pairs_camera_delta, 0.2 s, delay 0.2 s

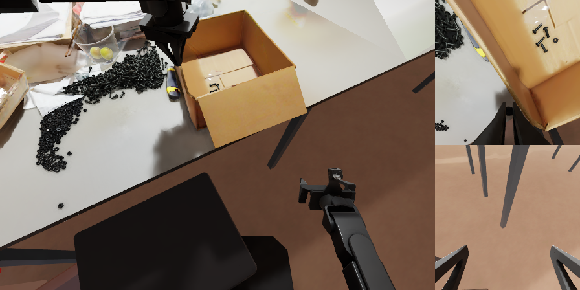R 320 116 611, 11 -44 89, 99 -4 -15, 99. L -94 -200 453, 0 50 87, 97 21 -12, 8. Base. Camera 455, -1 -50 -87

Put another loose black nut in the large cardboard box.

R: position x=+0 y=+0 z=+0 rotation rx=+0.0 ry=+0.0 rz=+0.0 | L: position x=+52 y=-20 z=+15 rotation rx=+0.0 ry=+0.4 rz=-0.1 grip=-8 | base forward=+0 left=+0 turn_left=+0.0
